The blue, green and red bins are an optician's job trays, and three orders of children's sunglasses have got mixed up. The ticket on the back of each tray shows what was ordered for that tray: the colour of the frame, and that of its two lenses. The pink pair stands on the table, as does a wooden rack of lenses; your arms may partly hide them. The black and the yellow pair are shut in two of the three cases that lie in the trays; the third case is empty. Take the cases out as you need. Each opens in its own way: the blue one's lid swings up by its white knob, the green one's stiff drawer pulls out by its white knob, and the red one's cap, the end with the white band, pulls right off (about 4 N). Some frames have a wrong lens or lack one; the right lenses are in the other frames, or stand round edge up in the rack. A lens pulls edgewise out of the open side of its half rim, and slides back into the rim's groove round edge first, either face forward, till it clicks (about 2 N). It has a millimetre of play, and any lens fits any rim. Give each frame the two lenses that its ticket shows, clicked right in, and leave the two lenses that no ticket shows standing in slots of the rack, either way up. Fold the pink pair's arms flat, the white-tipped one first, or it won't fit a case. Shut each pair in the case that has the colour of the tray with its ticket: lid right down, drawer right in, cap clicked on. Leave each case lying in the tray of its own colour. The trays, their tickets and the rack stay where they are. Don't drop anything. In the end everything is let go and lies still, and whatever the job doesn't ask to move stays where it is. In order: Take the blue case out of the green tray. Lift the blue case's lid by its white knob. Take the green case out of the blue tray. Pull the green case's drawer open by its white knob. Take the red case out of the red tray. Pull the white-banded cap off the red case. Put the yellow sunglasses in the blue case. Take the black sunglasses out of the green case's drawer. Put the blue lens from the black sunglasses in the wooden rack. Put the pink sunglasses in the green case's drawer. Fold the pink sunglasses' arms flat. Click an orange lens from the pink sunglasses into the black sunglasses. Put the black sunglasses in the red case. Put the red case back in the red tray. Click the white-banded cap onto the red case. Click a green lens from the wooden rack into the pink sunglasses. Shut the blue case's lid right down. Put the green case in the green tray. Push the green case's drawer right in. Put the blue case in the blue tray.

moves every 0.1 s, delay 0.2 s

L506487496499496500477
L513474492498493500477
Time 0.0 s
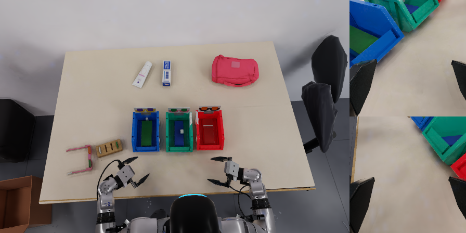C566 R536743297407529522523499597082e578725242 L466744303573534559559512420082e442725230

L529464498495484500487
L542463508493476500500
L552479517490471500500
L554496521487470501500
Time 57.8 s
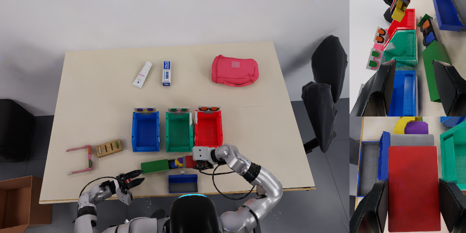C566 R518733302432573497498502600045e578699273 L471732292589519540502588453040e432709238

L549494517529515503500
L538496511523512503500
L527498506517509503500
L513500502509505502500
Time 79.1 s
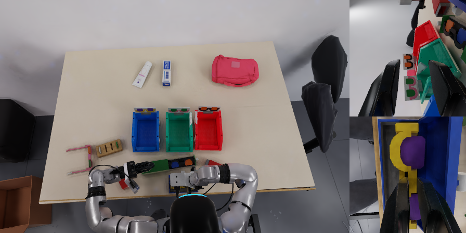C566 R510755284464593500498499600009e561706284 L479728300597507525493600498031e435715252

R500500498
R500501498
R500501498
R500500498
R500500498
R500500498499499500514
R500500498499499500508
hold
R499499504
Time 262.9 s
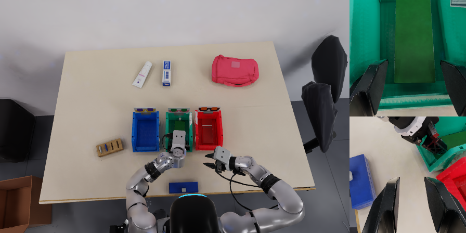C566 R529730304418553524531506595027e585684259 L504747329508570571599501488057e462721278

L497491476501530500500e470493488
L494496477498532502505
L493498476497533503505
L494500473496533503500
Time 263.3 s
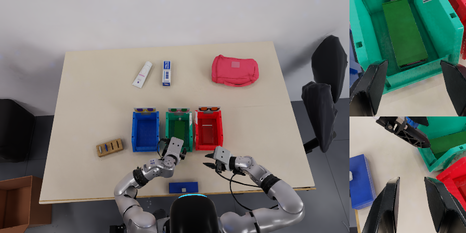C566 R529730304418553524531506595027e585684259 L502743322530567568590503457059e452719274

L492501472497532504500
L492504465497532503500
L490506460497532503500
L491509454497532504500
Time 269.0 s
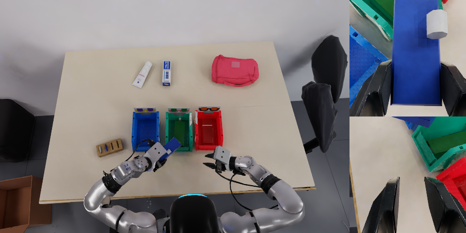C566 R529730304418553524531506595027e585684259 L485735313546574549570503429043e435703265

L473502530504466495490
L473504529504466495490
L472505530505465496490
L471506528505465497490
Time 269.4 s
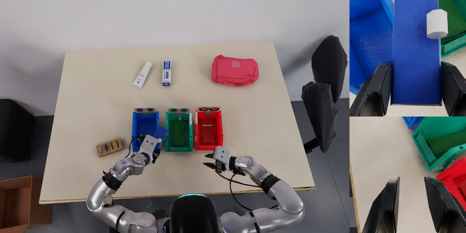C566 R529730304418553524531506595027e585684259 L477737322525572565592503460043e436707265

L475504523504472497490
L479501518503479498490e511516503
L486498511503488499490e508512502
L490494508503494500490
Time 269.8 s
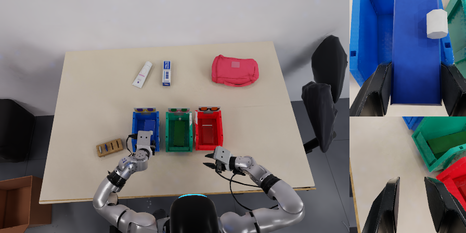C566 R529730304418553524531506595027e585684259 L470740329504570572600500494043e439712266

L490491506503496501490
L494493505502497500490
L495492505503497500490
L496493505503498499490
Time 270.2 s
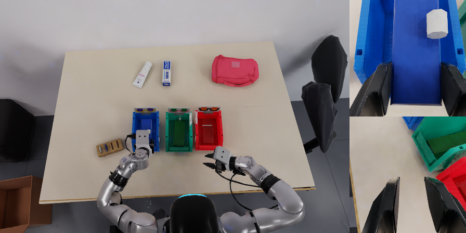C566 R529730304418553524531506595027e585684259 L468741330499570572600501501043e441715266

L498494504
L498495503
L497497502
L498499501
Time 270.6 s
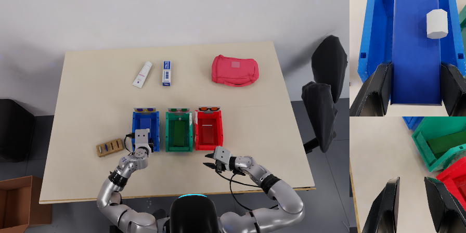C566 R529730304418553524531506595027e585684259 L467740331499568573600500502043e441715266

hold
hold
hold
hold
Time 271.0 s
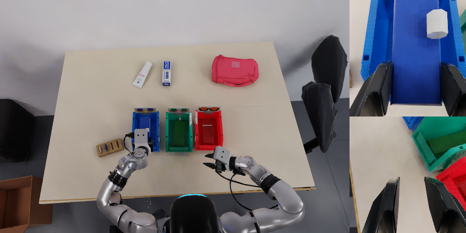C566 R529730304418553524531506595027e585684259 L467740331498568573600500502043e441714267

L500505507494500500490
L500510515488500500490
L501518513486500500490
L502526505487501500490
L501529500492501500490e511512503
L501527499497501501490e509516498
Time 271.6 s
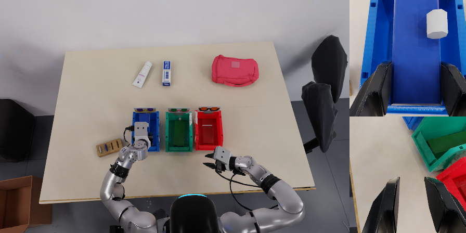C566 R529730304418553524531506595027e585684259 L466743336498576565600500504043e445713272

L501518499
L498513501
L503513501
L503515500
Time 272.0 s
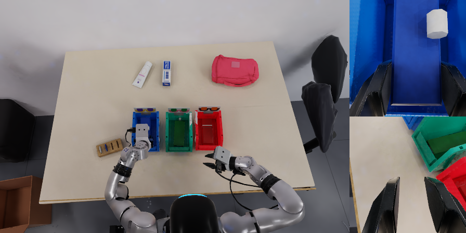C566 R529730304418553524531506595027e585684259 L466750336497577563600501503043e447716272

L504514499
L503512499
L504511499
L504511500
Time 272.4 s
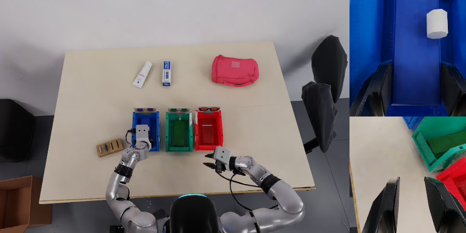C566 R529730304418553524531506595027e585684259 L465754337497577564600501504043e447718272

L504511500
L504510499
L504507499
L504504498
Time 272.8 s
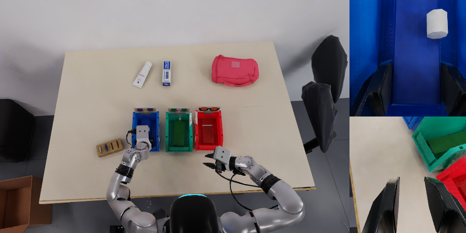C566 R529730304418553524531506595027e585684259 L465756337497577564600501504043e448718272

L504503498
L504503498
L504503498
L504502499
L503501500
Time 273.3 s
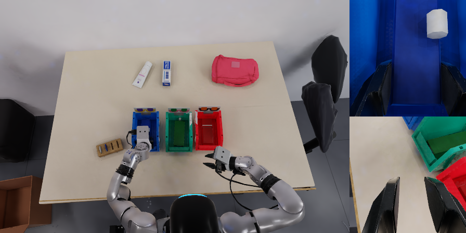C566 R529730304418553524531506595027e585684259 L466758337497577563600501503043e448719272

L502500500
hold
L500499500500500500514
L500499500500500500511
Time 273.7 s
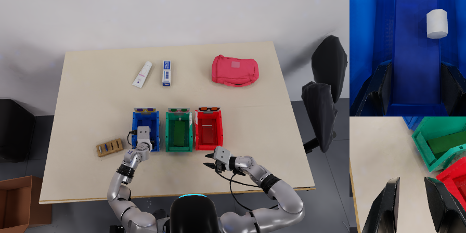C566 R529730304418553524531506595027e585684259 L466758337498578563600501503043e448719272

L500499500500500500509
hold
hold
hold
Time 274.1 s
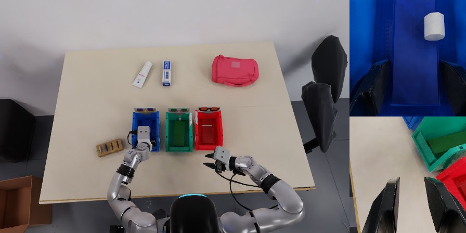C566 R529730304418553524531506595027e585684259 L466758337498577563600501503053e448719271

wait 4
L500491493
L500481486
L502471479506504499500
L504467476511508498500
L501463474513515498500
L499460473512521497500
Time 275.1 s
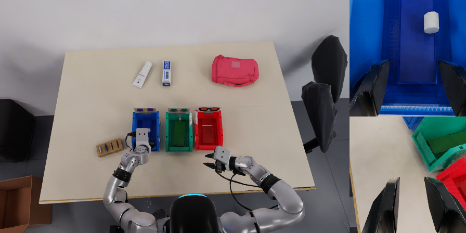C566 R529730304418553524531506595027e585684259 L465750330499574567600502500053e443716266

L492460468505528498500
L490461464499533499500
L490468471498527500500
L492476479499519500500e492477481
